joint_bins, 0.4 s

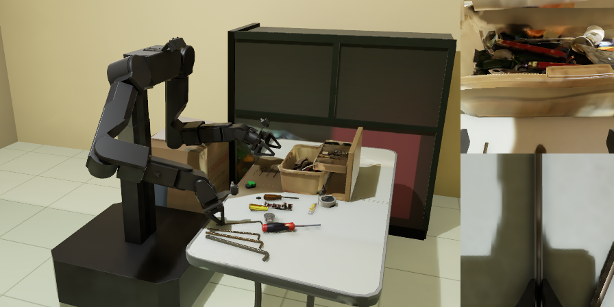R joints -20 54 49 -93 -53 -1 47, 393 -312 13, 37 20 -91, 49 -87 1, 5. L joints -5 -5 1 105 5 0 -32, 437 230 98, 92 -1 -38, -1 -100 0, 99. Camera 936 -1734 818, -32 88 -34, 94 34 0

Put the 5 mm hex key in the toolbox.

120 137 122 103 122 123 150 1 128 128 128 128 128 128 128 253
